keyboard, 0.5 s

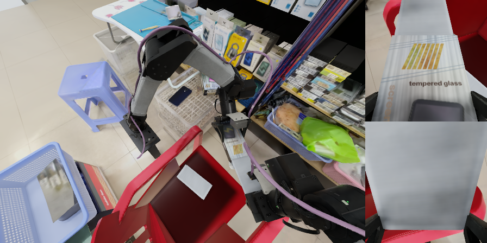R 245 489 -23, 0 100 0, 97 0 24, 75. L 194 487 193, 17 53 -83, -98 -3 -21, 80. Camera 1044, 0 88 47, 100 0 0

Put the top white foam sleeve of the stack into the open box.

R> a14 w59 x5 L> x4
